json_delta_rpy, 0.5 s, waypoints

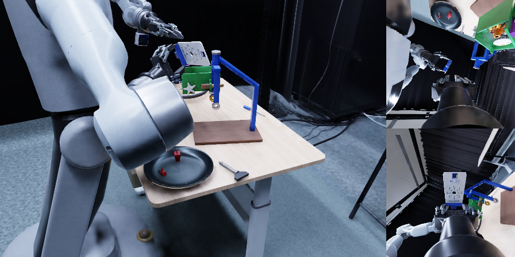R 301 3 329, 72 68 14, 34 -17 -92, 66. L 322 69 367, 21 -98 -7, 95 22 -23, 23. Camera -24 -905 628, 33 81 -49, 93 -38 -1

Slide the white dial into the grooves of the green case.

{"right": {"position": {"x": 0.0, "y": -0.2, "z": -0.1}, "rotation": {"roll": 0.1, "pitch": 0.1, "yaw": 0.0}, "grip": 0.52}, "left": {"position": {"x": -34.1, "y": -0.3, "z": -39.1}, "rotation": {"roll": 4.2, "pitch": -30.3, "yaw": 0.4}, "grip": 0.22}}
